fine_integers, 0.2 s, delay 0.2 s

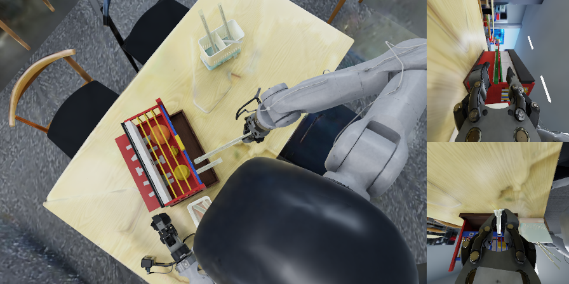R 228 -234 92, 13 27 -95, -90 44 0, 9. L 299 155 98, 95 -30 -1, 1 0 100, 33. Camera 196 -3 1179, 10 -13 -99, -80 -60 0
22793,-23420,9231,-15216,24344,2352,894,29894,15516,9821,13449,9842,9814,3341

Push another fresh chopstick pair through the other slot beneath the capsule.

23315,-21915,9184,-15214,24154,2485,320,29890,15521,9813,13454,9839,9794,3260
